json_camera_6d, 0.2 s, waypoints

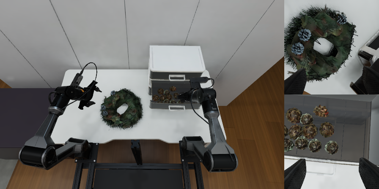R 255 10 879, -7 5 100, 99 -7 7, 69. L -258 12 881, 33 14 93, 50 -87 -4, 69. Camera 1040, 1 -49 -87
{"right": {"position": [0.255, 0.010, 0.879], "rotation": [-0.077, -0.996, 0.042, 0.995, -0.074, 0.069], "gripper": 0.069}, "left": {"position": [-0.258, 0.012, 0.881], "rotation": [-0.804, -0.479, 0.353, 0.497, -0.867, -0.043], "gripper": 0.069}}

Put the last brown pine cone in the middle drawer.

{"right": {"position": [0.255, 0.013, 0.872], "rotation": [-0.075, -0.997, 0.026, 0.994, -0.073, 0.075], "gripper": 0.070}, "left": {"position": [-0.258, 0.012, 0.881], "rotation": [-0.802, -0.487, 0.347, 0.503, -0.863, -0.049], "gripper": 0.070}}
